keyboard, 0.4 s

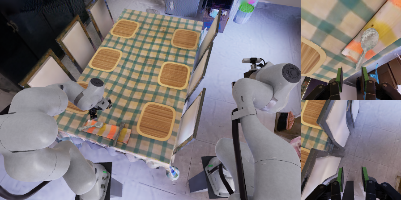R 455 745 530, -2 88 48, 100 0 5, 39. L -406 1029 495, -35 93 -12, 39 3 -92, 40. Camera 1134, -1 86 51, 100 1 0

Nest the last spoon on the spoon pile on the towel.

L> d52 r25 w42 i4 q13 l6 x1
